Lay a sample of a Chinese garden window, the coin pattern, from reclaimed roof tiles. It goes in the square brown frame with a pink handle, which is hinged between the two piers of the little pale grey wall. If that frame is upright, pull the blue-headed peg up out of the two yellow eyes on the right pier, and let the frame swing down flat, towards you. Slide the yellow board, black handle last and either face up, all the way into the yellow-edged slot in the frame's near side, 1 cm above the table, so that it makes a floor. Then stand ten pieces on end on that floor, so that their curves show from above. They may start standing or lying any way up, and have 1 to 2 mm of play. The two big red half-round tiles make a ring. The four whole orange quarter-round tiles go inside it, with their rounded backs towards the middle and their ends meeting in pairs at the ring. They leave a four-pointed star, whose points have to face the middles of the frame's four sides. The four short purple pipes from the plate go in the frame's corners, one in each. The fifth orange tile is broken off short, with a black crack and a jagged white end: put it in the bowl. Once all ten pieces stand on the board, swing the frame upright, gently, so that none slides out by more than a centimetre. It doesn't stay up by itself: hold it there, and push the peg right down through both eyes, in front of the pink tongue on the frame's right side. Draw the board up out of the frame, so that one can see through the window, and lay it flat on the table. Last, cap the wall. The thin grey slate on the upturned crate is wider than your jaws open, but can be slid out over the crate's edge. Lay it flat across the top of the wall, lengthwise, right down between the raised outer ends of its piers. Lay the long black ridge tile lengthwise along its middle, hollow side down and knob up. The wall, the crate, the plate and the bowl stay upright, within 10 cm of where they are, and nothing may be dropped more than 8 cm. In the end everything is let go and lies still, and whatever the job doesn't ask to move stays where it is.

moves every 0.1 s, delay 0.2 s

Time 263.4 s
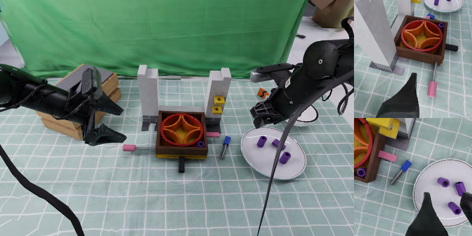C547 R557599341493596526596500528044 L469596332575564519525500403083

R512520504500506500500
R510516504501505500500
R508511503501504500500
R507510503501503500500
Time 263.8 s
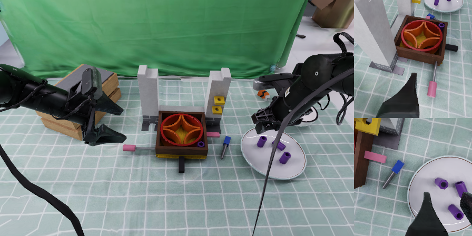C547 R561605342494597525597500523044 L469596332575564519525500403083

R507510502
R507510502500503500500
R506510502
R506510502
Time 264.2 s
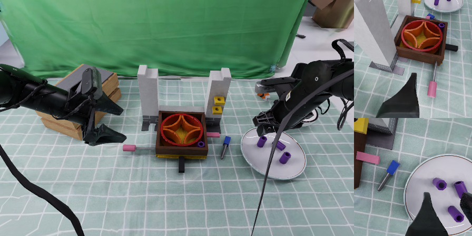C547 R562608342494597525598500521044 L469596332575564519525500403083

R505509502501503500500
R504506502
R502504502
R502503502
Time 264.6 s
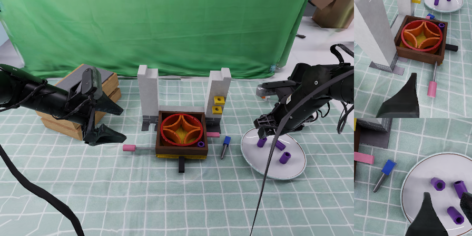C547 R564610342495597525598500519044 L469596332575564519525500403083

R502503502
R502503502
R502502501
R502501501
